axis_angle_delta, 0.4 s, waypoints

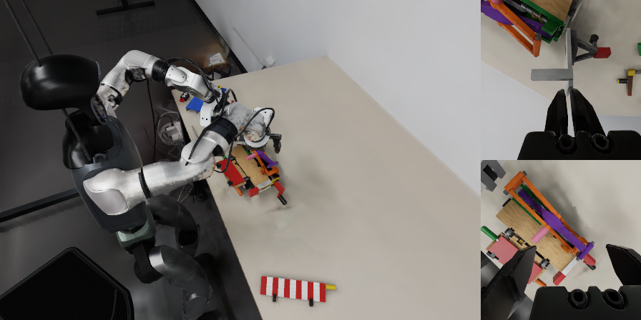R 409 -47 150, 36 22 -91, 76 -63 15, 81. L 392 130 154, 64 -5 -77, -40 83 -39, 4. Camera 117 -545 792, 26 58 -77, 92 -40 0

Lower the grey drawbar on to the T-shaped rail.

right position: 0.0 0.0 0.0; rotation: 0.88 0.31 -0.36 0.8; gripper: 8.2
left position: -1.5 -2.1 -0.5; rotation: 0.85 -0.13 -0.50 19.8; gripper: 0.0
